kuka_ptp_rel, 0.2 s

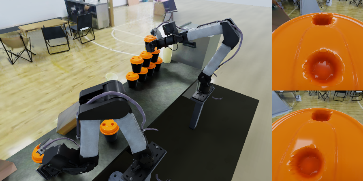R joints 6 73 50 -4 3 1, 407 -275 229, 89 4 -45, 5 -100 0, 93. L joints 53 107 28 46 35 20, 304 553 35, 87 20 -45, 23 -97 0, 71. Camera -196 606 663, 51 -61 -61, -77 -64 0

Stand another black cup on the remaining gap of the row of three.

R: PTP_REL {A1 0.06, A2 -0.52, A3 0.22, A4 -0.69, A5 0.05, A6 0.03}
R: GRIP(94.0)
L: PTP_REL {A1 0.01, A2 -0.68, A3 -0.13, A4 0.13, A5 0.35, A6 -0.40}
L: GRIP(68.7)
